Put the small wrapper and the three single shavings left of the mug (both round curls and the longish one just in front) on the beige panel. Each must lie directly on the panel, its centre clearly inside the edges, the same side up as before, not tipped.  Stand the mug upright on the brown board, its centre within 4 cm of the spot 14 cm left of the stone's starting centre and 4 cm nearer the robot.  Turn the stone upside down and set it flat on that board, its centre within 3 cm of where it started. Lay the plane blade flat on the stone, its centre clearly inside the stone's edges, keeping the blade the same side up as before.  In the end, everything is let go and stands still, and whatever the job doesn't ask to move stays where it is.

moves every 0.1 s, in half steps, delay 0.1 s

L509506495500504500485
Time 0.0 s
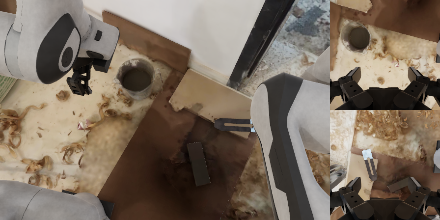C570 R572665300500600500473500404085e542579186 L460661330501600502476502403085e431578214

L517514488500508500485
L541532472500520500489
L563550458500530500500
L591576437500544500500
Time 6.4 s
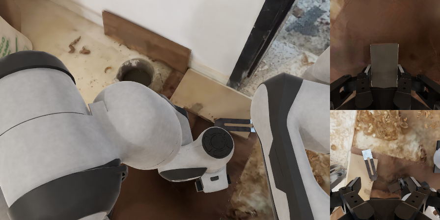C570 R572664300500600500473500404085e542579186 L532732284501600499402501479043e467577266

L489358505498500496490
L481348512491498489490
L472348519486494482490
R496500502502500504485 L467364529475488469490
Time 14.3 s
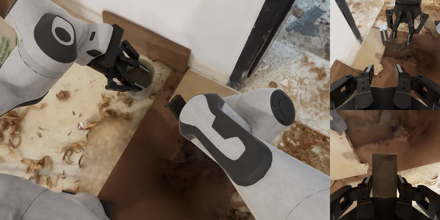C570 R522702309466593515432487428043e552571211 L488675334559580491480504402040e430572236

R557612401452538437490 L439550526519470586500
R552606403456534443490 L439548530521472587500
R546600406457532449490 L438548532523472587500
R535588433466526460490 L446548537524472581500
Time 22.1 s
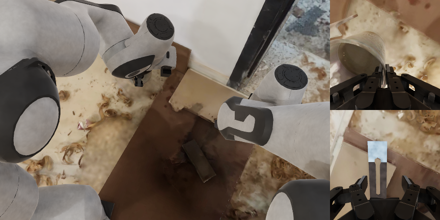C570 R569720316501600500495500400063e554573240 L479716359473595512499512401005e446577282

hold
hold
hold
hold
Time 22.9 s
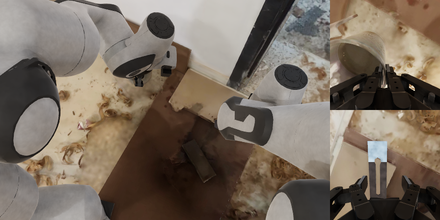C570 R569720316501600500495500400063e554573240 L480716358473596511498511401005e446577281

L497452492504498502495
L493440487506496503495
L487432470508494503495
L483426456512490503495
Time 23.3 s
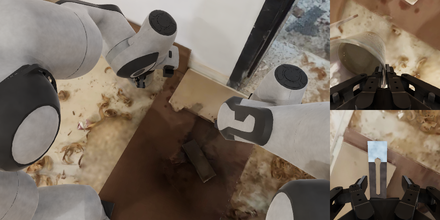C570 R569720316501600500495500400063e554573240 L482714354474596506500507400005e447576277

L479430431514486503495
L479436413514484505495
L481446395515482506495
L486454386515480506495
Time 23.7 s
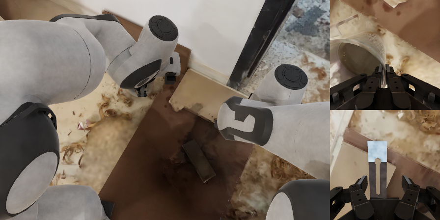C570 R569720316501600500495500400063e554573240 L482710341474596503507505400005e450573264

L490458380517478506495
L494460381517476506495
L500460385519474506495
L504462388522472504495
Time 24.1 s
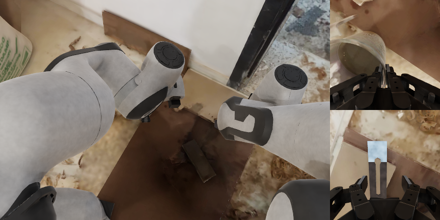C570 R569720316501600500494500400063e554573240 L484709320472596498515503401005e451571247

L509464392522472504495
L515466395522472502495
L521468398522472502495
L525470400522472502495
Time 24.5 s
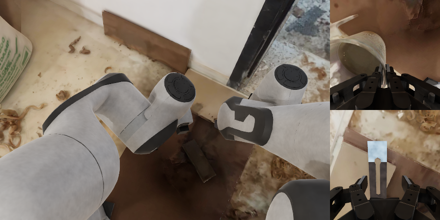C570 R569720316501600500494500400063e554573240 L488708299470595496526504403005e448573231

L528474406522474502495
L531478413520474500495
L527486430520476498495
L524492444518478498495
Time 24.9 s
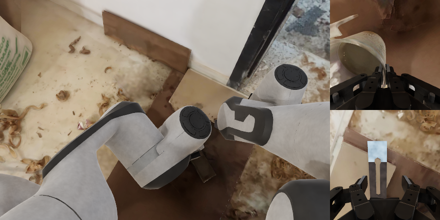C570 R569720316501600500494500400063e554573240 L493708281469595495535506406005e443575221

R496500504 L515502467516480498495
R489500507 L512510481516482500495
R480502514 L508516501514486497495
R474506521 L507524511514488497495
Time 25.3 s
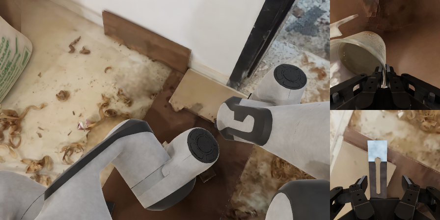C570 R568720317501600500494500400063e554573241 L495710273467594495539509408005e441576219

R471514525 L510526519513490495495
R471524527 L510524521513490495495
R478534522 L511518525513490495495
R486542519 L511512527513492495495
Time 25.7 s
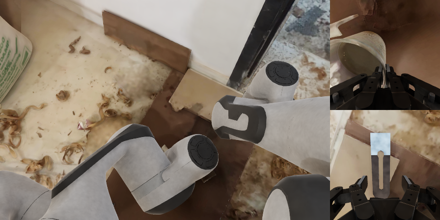C570 R564722319500600499494499400063e555574244 L495714272467594495540509409005e443575221

R492548515 L511506529513492495495
R497550514 L511502529513494495495
R499546512 L509502529513494495495e509502493
R501540512 L509502529513494495495e509504493
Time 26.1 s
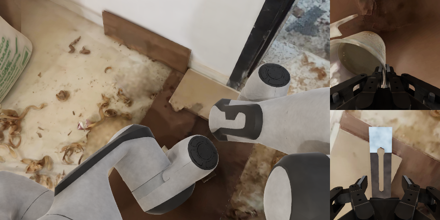C570 R563728319500600498494498400063e556576249 L495714272467594495540509409005e444575222

R505530515 L509502531513494495495
R505522515 L509502531513494493495
R505514515 L509500529511492493495
R503508514 L509500529511492493495
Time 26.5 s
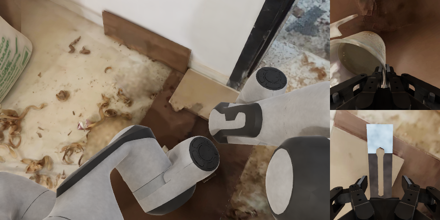C570 R563731319500600497494497400063e558577253 L495714272467594496540510409005e444575222

R503504512 L509500529511494493495
R501504512 L507500529511494493495
R501504510 L507500529511494493495
R501504506 L507500529511494493495
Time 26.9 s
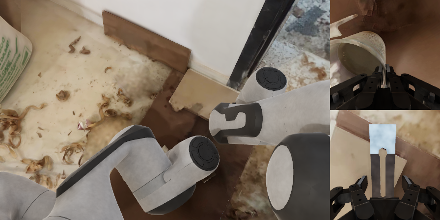C570 R563732320501600499494499400063e558578254 L495714272467594495540510409005e444575222

L507500529511494493495
L507500529511494493495
L507500529511494493495
L507500529511494493495
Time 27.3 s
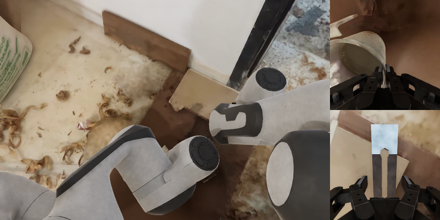C570 R563732321501600499494499400063e558578255 L495714272467594495540510409005e444575222

L507500529511494493495
R500498498500500500474 L507500529511494493530
R500498498500500500474 L507500529511494493530
R500498498500500500476 L507500529511494493528
R500498498500500500485 L503500524510494497519
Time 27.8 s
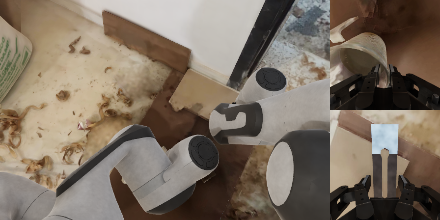C570 R563732321501600500494500400042e558578255 L496714274469595496541510410026e445575222

R498500496500500500494 L498500516508496499509
R498500496500500500495 L497500508506498501500
R498500496500500500495 L496500504
R498500496500500500495 L498500504
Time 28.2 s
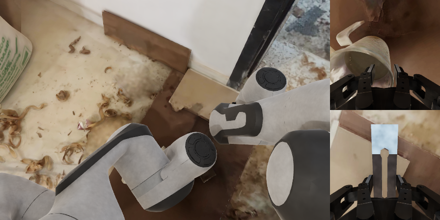C570 R563732321501600500494500400041e558578255 L496715275470595498544511411035e445575221

L498498502
hold
hold
hold
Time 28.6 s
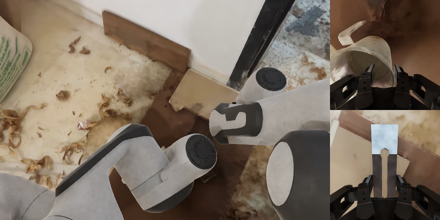C570 R563732321501600500494500400041e558578255 L496714276470595499543513411035e445575221

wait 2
L500496498
L500490498
L500476498
L500462498
L496442498
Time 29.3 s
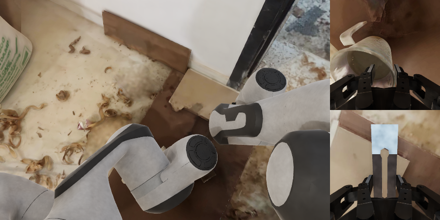C570 R563732321501600500495500400041e558578254 L496713276470595500543514411035e443576219

L498428498
R500494498 L485424510496508496500
R500488500 L471426523495514491500
R498472500 L458442558494526485500
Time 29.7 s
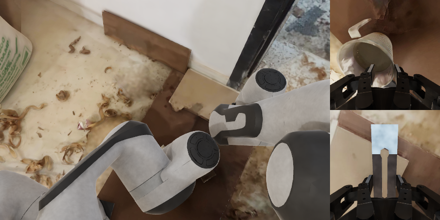C570 R563732320501600500495500400041e558578254 L495704277470595501543514411035e437579213

R498456500500504500490 L446458589492534481500
R486440495500514500490 L430478631490542477510
R473428487500522500490 L422494669489548473510
R451432471500540500490 L394508682487552470507
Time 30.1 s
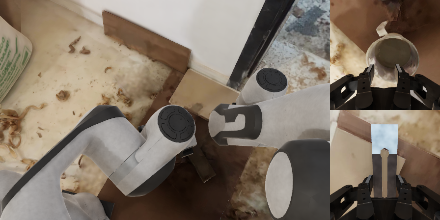C570 R562728319501600500489500401041e556576249 L487698294481598505527510404046e433580211

R432440457500552500490 L369518677485554470500
R414456441498568500490 L348536645485556470500e538452617
R403468429498578500490 L335548615485558470500
R399476425498584500490 L333566575487558470500
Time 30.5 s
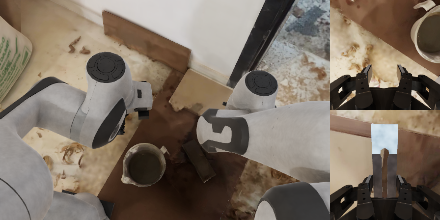C570 R550723312500600500459500409041e550573240 L465700318497600503501503400045e437575221

R399480425500588500490 L332578545489558471500
R409484432500582500490 L350590510489554471500
R416488441502576498490 L364596490491550475500
R434496457502562498490 L395596485492542479500
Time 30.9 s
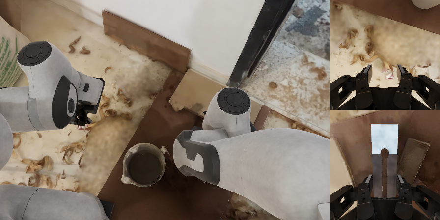C570 R535723300500600498425499434041e545571232 L442710322512599497475500403045e435572237

R449504470504550500490 L417594489494536483500
R467516488504534500490 L446582500495524487500
R480526500504520502490 L465572512497516494500
R487530507502512502490 L478556518498510498500
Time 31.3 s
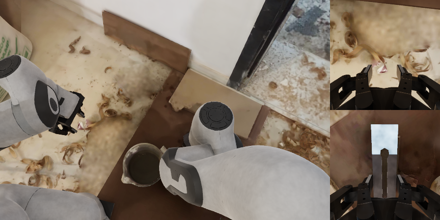C570 R529725295501600499413500451041e543571230 L433722319519598493462501408045e433571251

R493534511502506502490 L484544518498506500500
R494528515 L486530515
R494522515 L484518514
R494514517 L485512512
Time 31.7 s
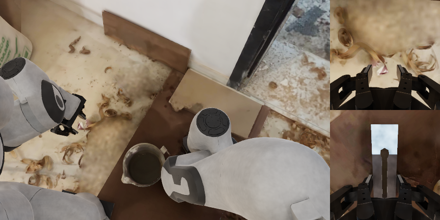C570 R529729294501600499412501453041e543572235 L433726320518598491460499408045e434571260

R492506519 L485508512
R492502519 L487506511
R492500521 L487506509
R494498521 L489506507
